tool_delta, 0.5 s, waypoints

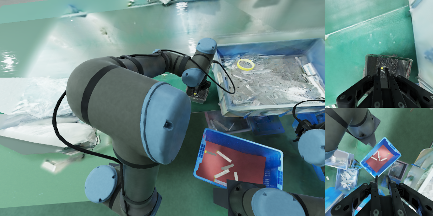R 482 607 138, -1 100 -1, -44 0 90, 29. L 137 732 473, 0 100 0, 97 0 -23, 18. Camera 775, -6 89 45, 100 7 0

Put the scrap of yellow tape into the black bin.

R500500500500500500499 L493487408500500500499
